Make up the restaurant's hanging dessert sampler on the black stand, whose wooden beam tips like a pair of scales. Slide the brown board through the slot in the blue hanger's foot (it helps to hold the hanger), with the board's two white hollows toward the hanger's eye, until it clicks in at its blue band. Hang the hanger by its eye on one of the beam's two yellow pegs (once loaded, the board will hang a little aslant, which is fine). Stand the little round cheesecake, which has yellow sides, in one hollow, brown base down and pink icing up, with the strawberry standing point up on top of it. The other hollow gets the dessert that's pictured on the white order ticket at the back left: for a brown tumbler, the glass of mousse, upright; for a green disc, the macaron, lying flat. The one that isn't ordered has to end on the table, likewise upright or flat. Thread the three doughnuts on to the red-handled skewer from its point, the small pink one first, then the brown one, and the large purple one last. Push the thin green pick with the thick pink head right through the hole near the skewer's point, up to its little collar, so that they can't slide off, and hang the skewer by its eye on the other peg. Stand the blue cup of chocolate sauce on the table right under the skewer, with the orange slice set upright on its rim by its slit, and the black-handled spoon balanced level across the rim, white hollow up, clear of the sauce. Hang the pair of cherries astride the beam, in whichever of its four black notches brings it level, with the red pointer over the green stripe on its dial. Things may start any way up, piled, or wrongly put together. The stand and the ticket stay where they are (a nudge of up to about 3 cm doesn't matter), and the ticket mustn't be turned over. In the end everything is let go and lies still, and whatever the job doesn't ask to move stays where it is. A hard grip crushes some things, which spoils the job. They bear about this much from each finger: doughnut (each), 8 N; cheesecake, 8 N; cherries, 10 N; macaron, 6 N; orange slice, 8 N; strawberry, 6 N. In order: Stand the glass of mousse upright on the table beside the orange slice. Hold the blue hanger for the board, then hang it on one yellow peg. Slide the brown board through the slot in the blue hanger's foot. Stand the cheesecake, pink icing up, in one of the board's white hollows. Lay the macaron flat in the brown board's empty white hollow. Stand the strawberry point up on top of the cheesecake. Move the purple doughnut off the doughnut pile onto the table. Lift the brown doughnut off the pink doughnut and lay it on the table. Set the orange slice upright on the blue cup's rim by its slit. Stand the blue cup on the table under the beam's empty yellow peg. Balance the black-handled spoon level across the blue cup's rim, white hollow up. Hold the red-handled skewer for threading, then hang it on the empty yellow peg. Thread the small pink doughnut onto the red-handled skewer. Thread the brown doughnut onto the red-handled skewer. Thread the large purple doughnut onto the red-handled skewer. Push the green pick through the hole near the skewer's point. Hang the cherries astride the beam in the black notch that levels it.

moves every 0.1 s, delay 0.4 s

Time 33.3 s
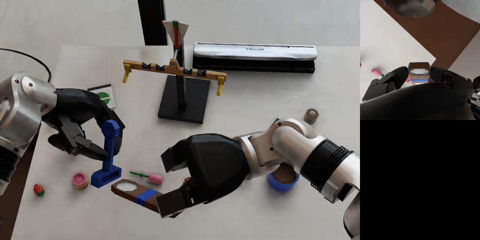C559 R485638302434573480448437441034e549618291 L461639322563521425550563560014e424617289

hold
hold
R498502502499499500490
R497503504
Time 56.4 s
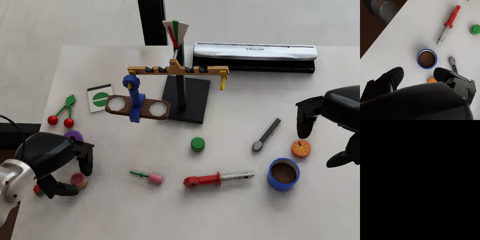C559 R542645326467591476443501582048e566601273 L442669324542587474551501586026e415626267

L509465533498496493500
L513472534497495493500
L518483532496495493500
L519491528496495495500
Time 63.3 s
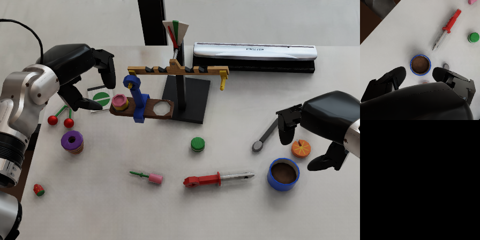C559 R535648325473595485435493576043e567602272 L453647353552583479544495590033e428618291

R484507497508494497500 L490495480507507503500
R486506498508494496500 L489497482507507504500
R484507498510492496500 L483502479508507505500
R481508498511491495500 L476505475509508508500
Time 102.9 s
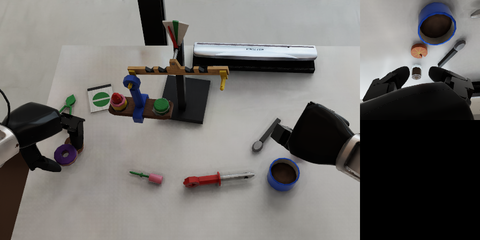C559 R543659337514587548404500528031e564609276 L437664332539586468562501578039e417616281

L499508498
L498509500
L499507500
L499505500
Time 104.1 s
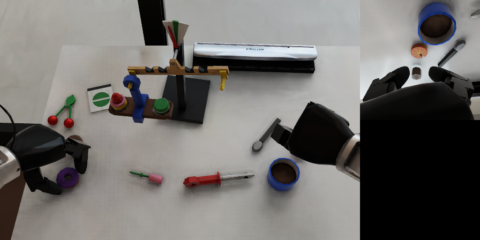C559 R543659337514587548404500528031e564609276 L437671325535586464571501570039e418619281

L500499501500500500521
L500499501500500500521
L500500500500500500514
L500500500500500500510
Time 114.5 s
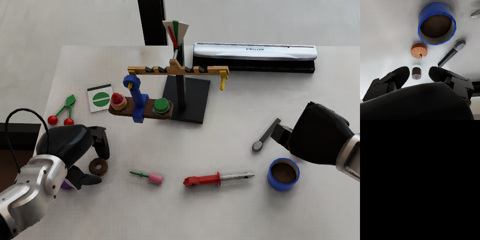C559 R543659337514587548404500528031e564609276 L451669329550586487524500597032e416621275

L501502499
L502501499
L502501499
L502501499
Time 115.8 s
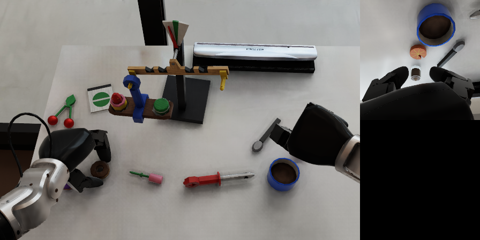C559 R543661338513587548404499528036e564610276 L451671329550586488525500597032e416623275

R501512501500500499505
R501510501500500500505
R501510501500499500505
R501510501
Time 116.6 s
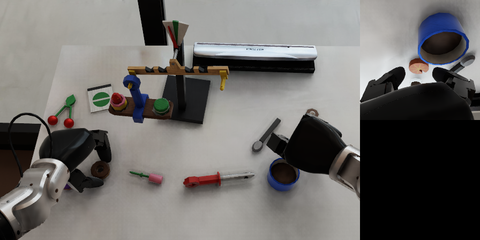C559 R544671339513586549404499527044e560617279 L451671329550586488525500597032e416623275

R498501499
R498501500
R498501500
hold
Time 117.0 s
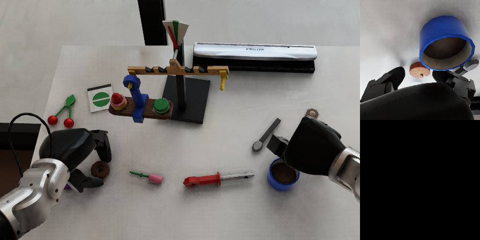C559 R544672339513586549404499527045e559618279 L451671329550586488525500597032e416623275

hold
hold
hold
hold
R500500500500500500495
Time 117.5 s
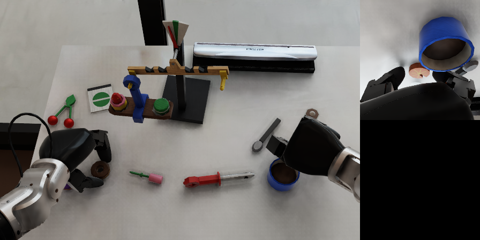C559 R544672339513586549404500526045e559618280 L451671329550586488525500597032e416623275

R500500500500500500495
R500500500500500500495
R500500500500500500495
R500500500500500500495
R500500500500500500495
R500500500500500500495
R500500500500500500495
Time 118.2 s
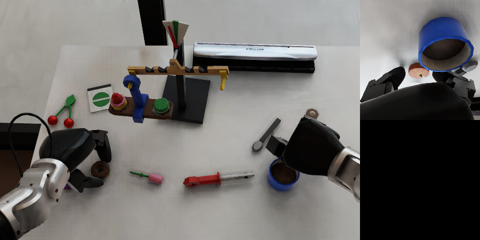C559 R543672339513586549404500526043e559618280 L451671329550586488525500597032e416623275

R500500500500500500495
R500500500500500500495
R500500500500500500495
R500500500500500500495
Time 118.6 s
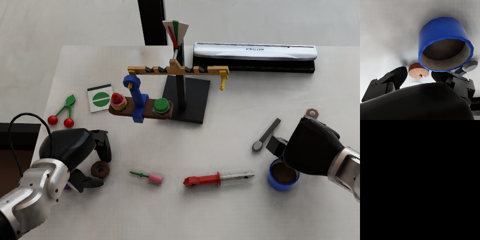C559 R543672339513586549404500526038e559618280 L451671329550586488525500597032e416623275

R500500500500500500495
R500500500500500500495
hold
hold
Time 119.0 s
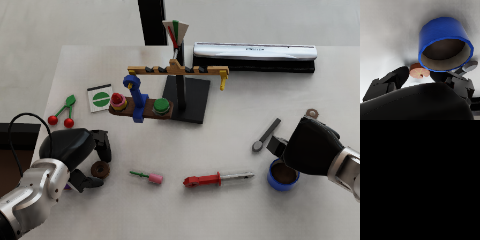C559 R543672339513586549404500526033e559618280 L451671329550586488525500597032e416623275

hold
hold
hold
hold
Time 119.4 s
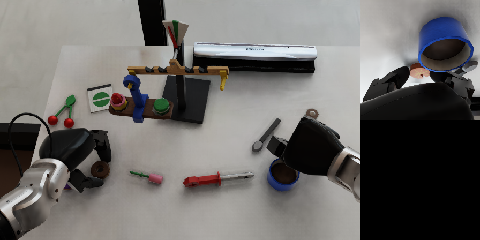C559 R543672339513586549404500526032e559618280 L451671329550586488525500597032e416623275

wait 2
L500500500500500500522
L500500500500500500522
L500500500500500500515
L500500500500500500510
L500500500500500500508
L500500500500500500506
L500500500500500500506
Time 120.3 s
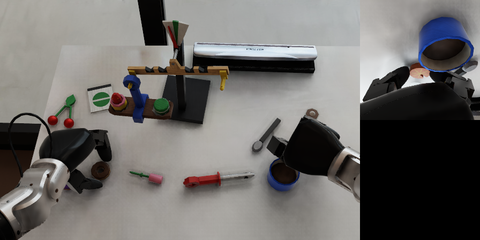C559 R544672339513586549404500526032e559618280 L451671329550586488525500597041e416623275

L500500500500500500505
L500500500500500500505
L500500500500500500505
R500490499 L494488501500500500505
R500480499 L487475503500500500505
R498479498494506504500 L489473500501500498505
R496483498489511509500 L495476497502500495505
R496487497487514512500 L501484489505500488505
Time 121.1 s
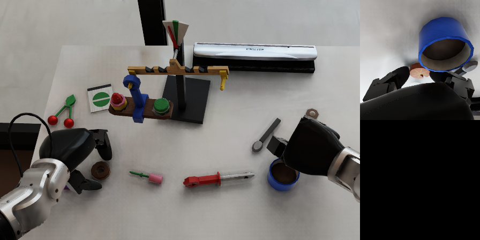C559 R544672339513586549403500526032e559618280 L451671329549586488525500597043e416622275

R498489497486514512500 L503488484508500483505
R498490497486515511500 L507490481511501479505
R498492496485515511500 L508489482513502478505
R498491496486515512500 L508488483513502477500
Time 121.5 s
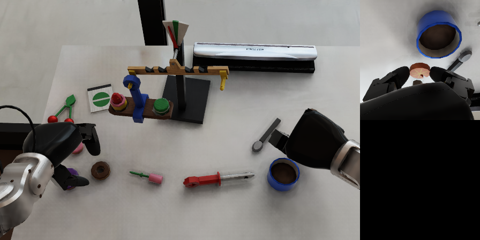C559 R543666338512591539407497536032e562614278 L447664327552585489525498597044e412617270

R499491496486515512500 L507488485512501478500
R499491496486515511500 L506487489512500478500
R499492496486515511500 L506486492511500478500
R499492496485515511500 L506485497511500478500
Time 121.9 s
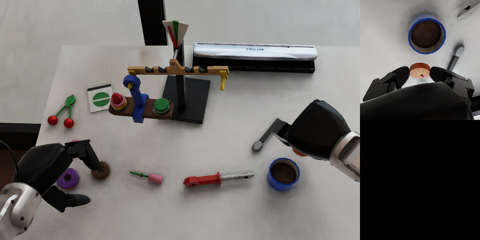C559 R542664336506597522414494551032e562612278 L449663319569572495524483595044e410617263

R500492496485516512500 L505484500511500479500
R500491496486516511500 L505483503510500479500
R500490497486516511500 L504483505510500479500
R499491497486515511500 L504483506510500479500
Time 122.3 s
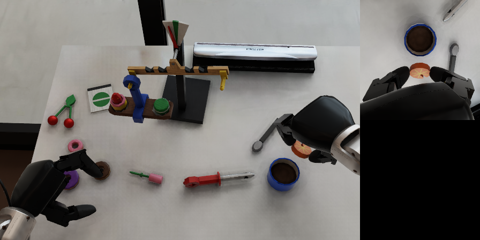C559 R542662334495600502427495568032e563611277 L452659315587549503518463591044e411620258

R499492497486515512500 L503482507510500479500
R499492497486515512500 L503482506509500479500
R499493497486515511500 L503482506509500478500
R498494498486515511500 L503483506509500478500
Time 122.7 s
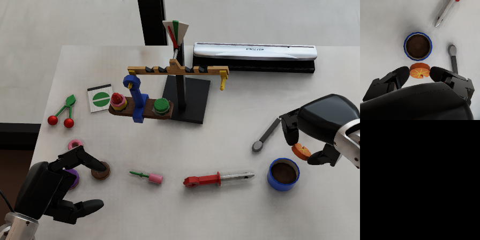C559 R541660332481597486441500581032e563611277 L455654316597525506508448585044e414626259

R497496499486515511500 L502484506509500479500
R497496500491510508500 L499489504506499487500
R498497501491511508500 L497495501503499494500
R497498502489512509500 L497498500
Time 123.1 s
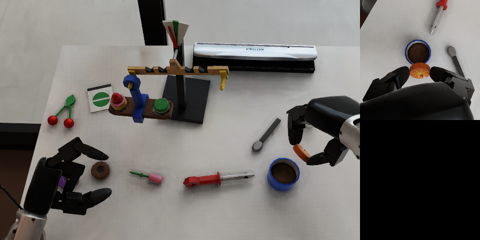C559 R541659331468592476454507589032e563611277 L458648318600502506496439579044e419632262

R496499503486515510500 L498499501
R496500503486515511500 L498499501
R497501502486515511500
R497501502486515511500
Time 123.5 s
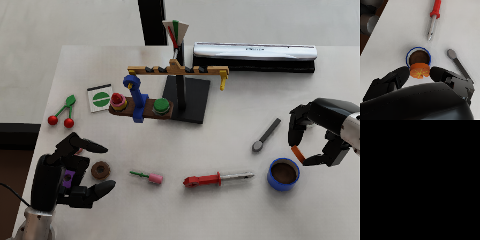C559 R540659330455584469466516593032e562612278 L458645319599488506488435575044e423636265

R497500502485515511500
R497500502485516511500
R497501502485516511500
R496501502486515511500
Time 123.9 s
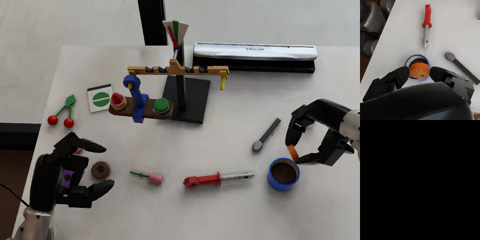C559 R538660331437570465481531593032e560614280 L458645319599487506486435575044e423636265

R496501502486515511500
R496501502486515511500
R498500502490510507500
R500498501495505503500
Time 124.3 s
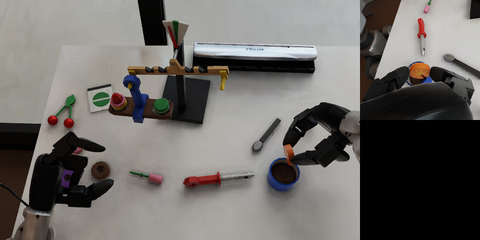C559 R536661331425556466492544589032e558616283 L458645319599486506486435575044e423636265

R501498501
R499498500
R500498501
R499497501
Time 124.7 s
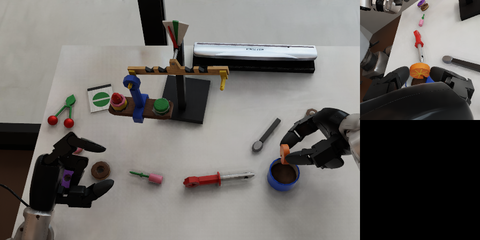C559 R535662332415544471500556583032e556617285 L458645319599486506486435575045e423636265

R500498501
hold
hold
R500500500501499502500
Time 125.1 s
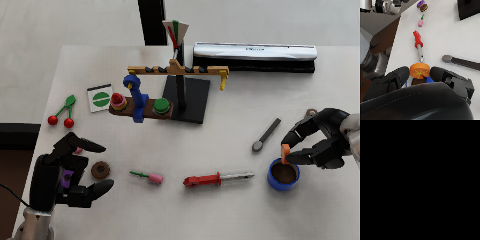C559 R535662332415543471501557582032e556617285 L458645319599486506486435575045e423636265

R500502500501498504500
R500504500501499503500
R500507499
R500506499
R500507498
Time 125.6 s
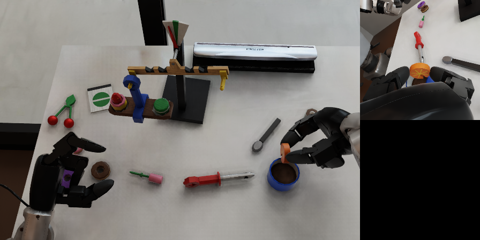C559 R535662332414542471499556583032e556617285 L458645319599486506486435575045e423636265

R500507498
R500508498
R500508498
R501507498
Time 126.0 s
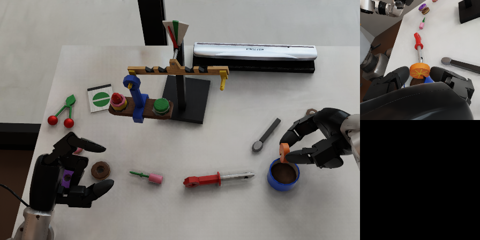C559 R535662332413540471498555583032e555618285 L458645319599486506486435575045e423636265

R500507497
R500508497
R500507498
R501505498
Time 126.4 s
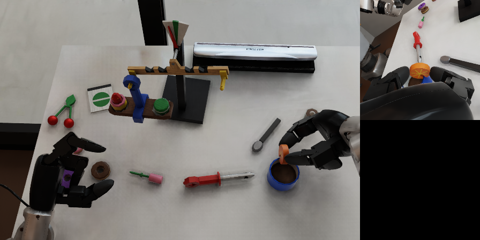C559 R535664332413540471498555583032e554619286 L458645319599486506486435575045e423636265

R501504498
R499503498
R500503498
R500503498
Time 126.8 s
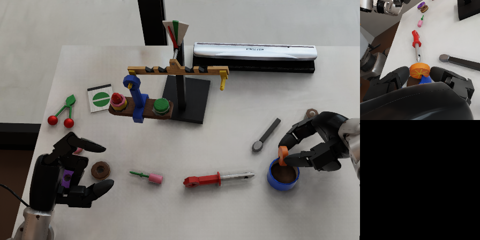C559 R535665332413540471498555583032e553619286 L458645319599486506486435575045e423636265

R500502498
R500501499
R499501499
hold
R500501499499500500522
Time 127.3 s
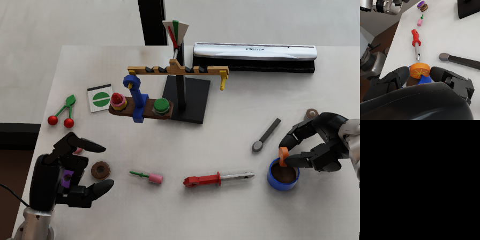C559 R535666332413540471498555583032e553620286 L458645319599486506486435575045e423636265

R500501499499500500522
R501500500499500500513
R500500500500500500509
R500500501500500500507
R500499501500500501506
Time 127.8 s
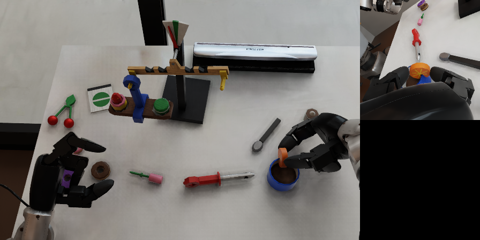C559 R535666332413540470498556583037e553620286 L458645319599486506486435575045e423636265

R500499501500500500505
hold
hold
hold
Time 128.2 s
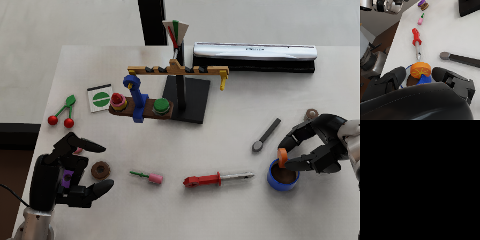C559 R535666332413540470498557582042e553620286 L458645319599486506486435575045e423636265

R494489507
R487479513
R491479507505496498500
R499485497509493497500
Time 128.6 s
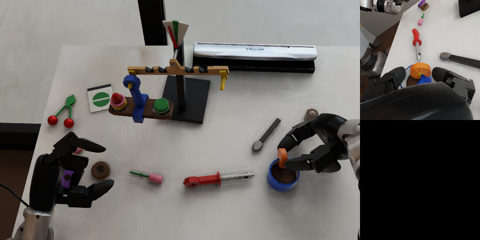C559 R535666332413540470497556582042e553619286 L458645319599486506486435575045e423636265

R504489490513489496500
R503488489515486496500
R504488488516484495500
R505488488517484494500
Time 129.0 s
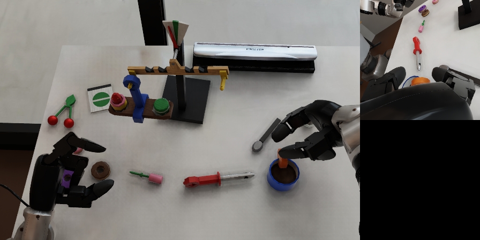C559 R532661334415542469496554584043e554617287 L458645319599486506486435575045e423636265

R505488488517485495500
R505487488517485495500
R504488490518485495500
R503490491518484495500
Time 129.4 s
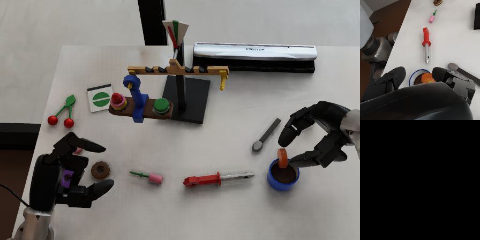C559 R535658329424553463485541590043e559615281 L458645319599486506486435575045e423636265

R501493495517484495500
R501495497516484495500
R499499501515483496500
R498502503514483496500
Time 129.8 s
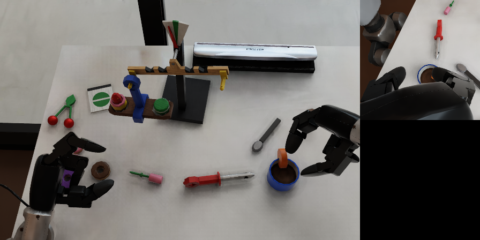C559 R537655325435565461470526592043e564612275 L458645319599486506486435575045e423636265

R498505506513484496500
R497506506511486496500
R497506505509488497500
R498506504508490497500
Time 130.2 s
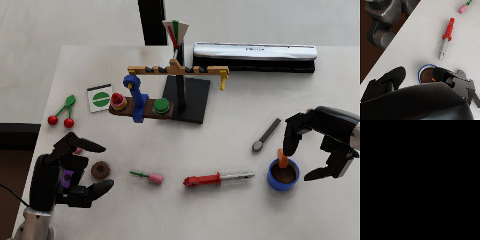C559 R537654323447576461452512587043e564612274 L458645319599486506486435575045e423636265

R498506504507490498500
R497505505507491498500
R498504504506492498500
R499502502504496499500
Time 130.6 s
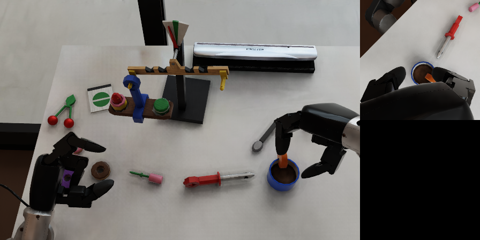C559 R535656325458583463438504578043e562614277 L458645319599486506486435575045e423636265

hold
hold
hold
R500499500500500501524
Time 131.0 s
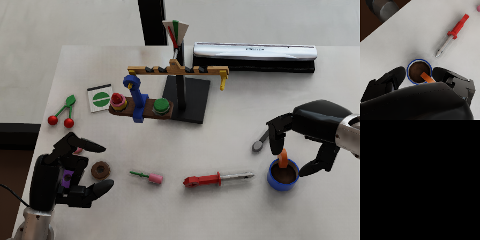C559 R534658327465587465430501571043e560616279 L458645319599486506486435575045e423636265

R500499500500500501524
R500499501500501501519
R499499501500501501513
R500500500500501501509
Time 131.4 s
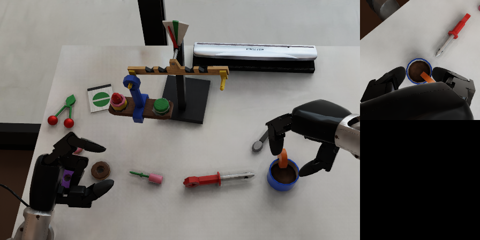C559 R534659327466587465429500570045e560616279 L458645319599486506486435575045e423636265

R500500500500500500507
R500500500500500500506
R500500500500500500505
hold
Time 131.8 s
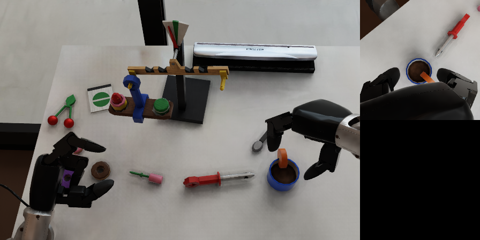C559 R534658327465587465429500571060e560616279 L458645319599486506486435575045e423636265

R498508499
R497515498
R498520497
R501519496
R501516496
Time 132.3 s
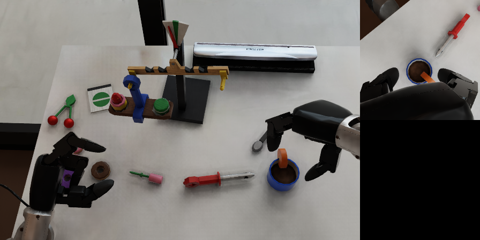C559 R534659327465587465429499571062e560616279 L458645319599486506486435575045e423636265

R501513497
R501512497
R501511497
R501511497
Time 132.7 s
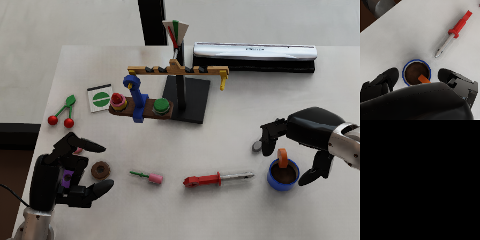C559 R533664326464587466430498571063e558619280 L458645319599486506486435575045e423636265

R500511496
R500508497
R501505497
R501504497
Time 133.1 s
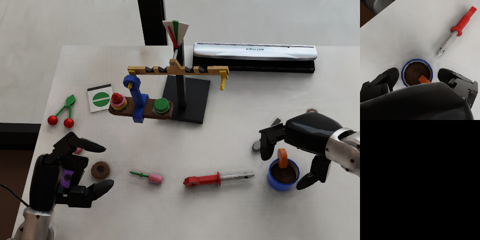C559 R532667326464587466430499571063e557620280 L458645319599486506486435575045e423636265

R501503498
R501503498
R501503498
R500501498
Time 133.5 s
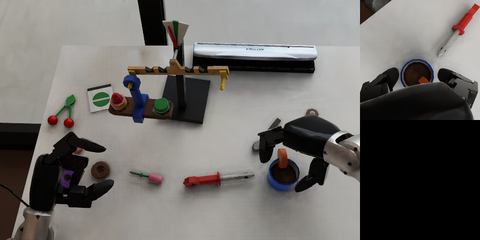C559 R532669326464587466430499571063e557621280 L458645319599486506486435575045e423636265

R500501499
hold
hold
hold
hold
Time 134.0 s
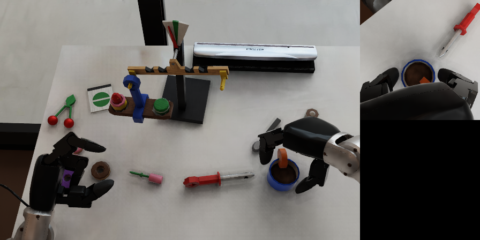C559 R532669325465587465429499571063e557621280 L458645319599486506486435575045e423636265

R501500500500500500470
R501500500500500500470
R500499500500500501479
R500499500500500500488
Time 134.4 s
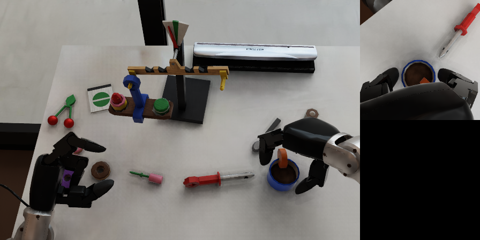C559 R532670325465587465429500571063e557621280 L458645319599486506486435575045e423636265

R500499501500500500488
R499499501500500500488
R500499500
hold
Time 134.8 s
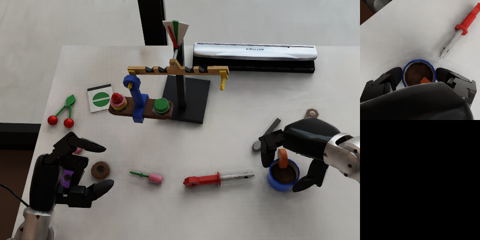C559 R533670325465587465429500571052e557621280 L458645319599486506486435575045e423636265

hold
hold
hold
R500488500
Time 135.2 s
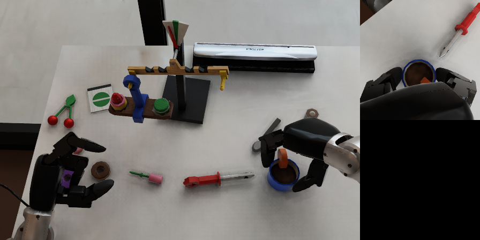C559 R532670325465587465429500571052e557621280 L458645319599486506486435575045e423636265

R500476500
R495473500501505502490
R489476500502511504490
R486480500503517505490
R484481502504521505490
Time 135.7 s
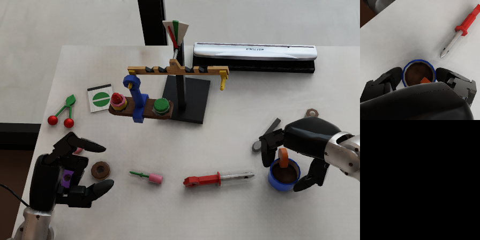C559 R533666325466587465429501571052e559620279 L458645319599486506486435575045e423636265

R483482503504522505490
R483483504505523505490
R484485504505523505490
R485486505505523505490
